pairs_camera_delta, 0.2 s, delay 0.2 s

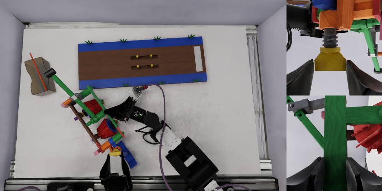R -143 64 736, -92 -39 -2, -11 19 98, 28. L -97 221 637, -8 -55 83, -99 12 -2, 39. Camera 841, 1 -13 -99

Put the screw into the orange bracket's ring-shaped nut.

R: rotation rx=+0.0 ry=+0.0 rz=+0.1 grip=-28 | L: position x=-2 y=+0 z=+17 rotation rx=+0.4 ry=-0.7 rz=+0.2 grip=-39
